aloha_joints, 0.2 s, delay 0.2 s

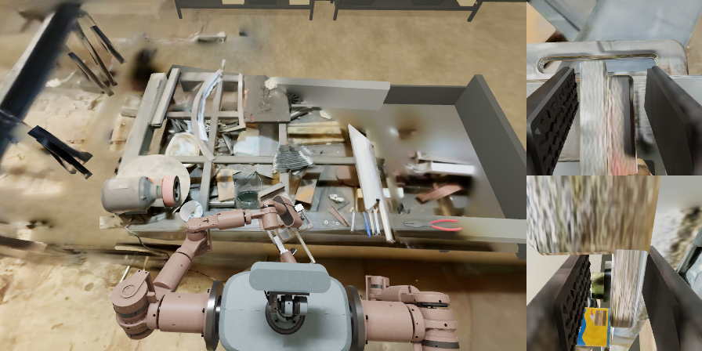R joints -80 91 5 -48 73 -60 44, 381 9 11, 88 47 0, 3 -5 -100, 28. L joints 26 102 -1 -64 -55 54 -18, 487 -96 63, 26 -47 -84, -89 -46 -1, 38. Camera -89 38 1318, 54 3 -84, 4 -100 -1
[0.449, 1.780, -0.023, -1.110, -0.951, 0.936, -0.308, 0.46, -1.401, 1.587, 0.084, -0.838, 1.281, -1.039, 0.772, 0.35]

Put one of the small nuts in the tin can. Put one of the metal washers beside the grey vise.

[0.448, 1.778, -0.025, -1.116, -0.953, 0.944, -0.318, 0.46, -1.400, 1.578, 0.085, -0.856, 1.290, -1.031, 0.764, 0.36]
